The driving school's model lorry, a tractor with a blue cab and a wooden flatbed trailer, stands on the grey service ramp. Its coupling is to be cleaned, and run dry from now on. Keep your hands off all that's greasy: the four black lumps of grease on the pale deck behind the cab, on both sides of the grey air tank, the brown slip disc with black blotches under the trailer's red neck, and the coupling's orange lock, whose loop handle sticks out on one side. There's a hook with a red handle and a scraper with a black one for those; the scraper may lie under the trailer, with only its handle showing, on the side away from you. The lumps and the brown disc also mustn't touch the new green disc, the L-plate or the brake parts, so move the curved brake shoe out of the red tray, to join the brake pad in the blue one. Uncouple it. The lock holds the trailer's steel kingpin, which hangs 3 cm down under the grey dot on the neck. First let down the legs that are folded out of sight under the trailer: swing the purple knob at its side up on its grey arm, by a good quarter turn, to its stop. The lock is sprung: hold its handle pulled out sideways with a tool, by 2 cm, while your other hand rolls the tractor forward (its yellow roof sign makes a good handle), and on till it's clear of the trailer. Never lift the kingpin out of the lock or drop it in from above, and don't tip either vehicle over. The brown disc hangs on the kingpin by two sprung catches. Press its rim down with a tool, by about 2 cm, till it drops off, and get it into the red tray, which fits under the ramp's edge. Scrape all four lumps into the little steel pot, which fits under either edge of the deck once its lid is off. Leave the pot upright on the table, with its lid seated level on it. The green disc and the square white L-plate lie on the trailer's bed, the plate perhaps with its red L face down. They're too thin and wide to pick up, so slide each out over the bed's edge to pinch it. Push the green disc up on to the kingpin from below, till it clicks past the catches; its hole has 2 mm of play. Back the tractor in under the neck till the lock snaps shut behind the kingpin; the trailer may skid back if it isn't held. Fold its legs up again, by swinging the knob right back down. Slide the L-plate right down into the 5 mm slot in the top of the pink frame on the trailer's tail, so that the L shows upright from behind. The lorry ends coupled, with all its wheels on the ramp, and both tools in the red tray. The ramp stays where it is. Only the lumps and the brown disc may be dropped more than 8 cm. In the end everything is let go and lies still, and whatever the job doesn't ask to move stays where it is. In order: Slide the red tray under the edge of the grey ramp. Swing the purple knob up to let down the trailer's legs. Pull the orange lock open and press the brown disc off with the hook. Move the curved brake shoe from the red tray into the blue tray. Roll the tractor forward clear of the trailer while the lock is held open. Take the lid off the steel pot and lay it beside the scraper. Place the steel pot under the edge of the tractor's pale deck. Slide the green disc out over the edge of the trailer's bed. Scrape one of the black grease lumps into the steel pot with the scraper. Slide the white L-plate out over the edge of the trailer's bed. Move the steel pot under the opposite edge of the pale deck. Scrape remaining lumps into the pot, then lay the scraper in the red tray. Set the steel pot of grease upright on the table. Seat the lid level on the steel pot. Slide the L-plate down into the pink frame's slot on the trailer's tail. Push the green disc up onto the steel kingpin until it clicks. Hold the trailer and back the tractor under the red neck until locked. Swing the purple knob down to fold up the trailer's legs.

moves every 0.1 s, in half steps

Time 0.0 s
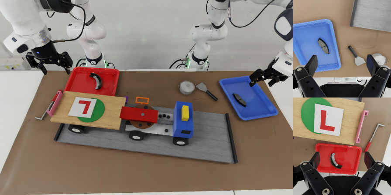C554 R410633373499600505400499494087e406588487 L634650377499599510400499496088e615591487

R512522516500500500495
R523544533500500502495
R527548537498500502495
R535554549496502502493
R536558561494504502493
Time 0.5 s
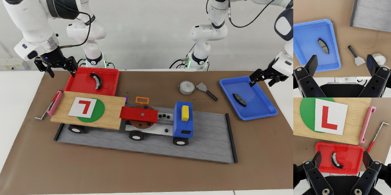C554 R414641376498600507400499493079e406588490 L634650377499599510400499496088e615591487

R536562569494504502493
R528550559494504502500
R528552561494504504492
R528556561494504504492
R532564563494504504493
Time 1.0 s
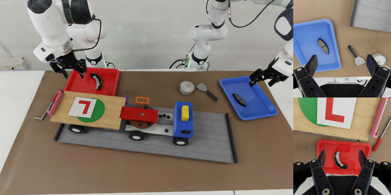C554 R420652386498600507400498495068e406586500 L634650377499599510400499496088e615591487

R526550553494504504500
R526552555492504504493
R528554555492504504493
R532562561492504506493
R525550551492504504500
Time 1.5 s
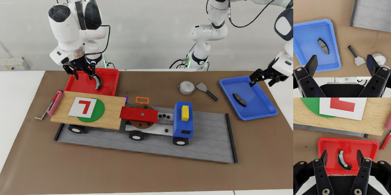C554 R426663394496600506400496496060e406586507 L634650377499599510400499496088e615591487

R526550553492504506492
R526552555492504506492
R530560559492506508493
R525548549492504506500
R525550551492504506493
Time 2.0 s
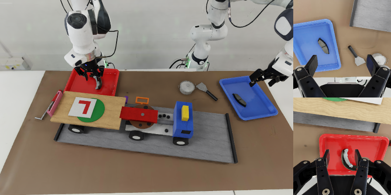C554 R432673402493600506400493498053e406587513 L634650377499599510400499496088e615591487

R524552553492504508493
R530558557490506508493
R525546547490504508500
R525546549490504508495
R525550551492504508495
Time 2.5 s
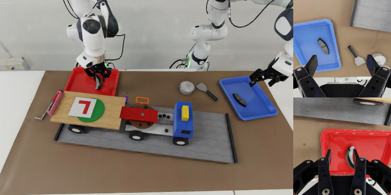C554 R438685411489599505401489500043e406587517 L634650377499599510400499496088e615591487

R528558555492504508495
R523544545492504508500
R525546545490504508500
R527548547490504508500
R530556553490504508500
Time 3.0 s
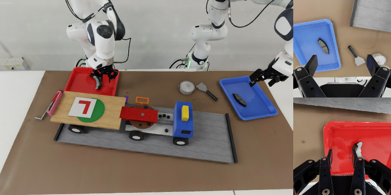C554 R444695420484599505401484502040e407588519 L634650377499599510400499496088e615591487

R523544543492502506500
R523546543492502506500
R523544541492504504500
R525544541492504504500
R525542537492504504500
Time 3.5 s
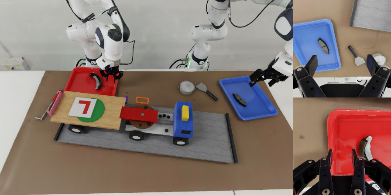C554 R448704427481598504402481503040e408588520 L634650377499599510400499496088e615591487

R523534529494502502500
R519528523
R517524519
R518522517
R518522515
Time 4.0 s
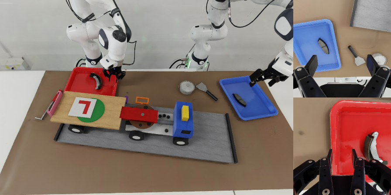C554 R450709432479598502402479503040e408588520 L634650377499599510400499496088e615591487

R520522515
R520522515498504498500
R520522515
R520520513
R518516511
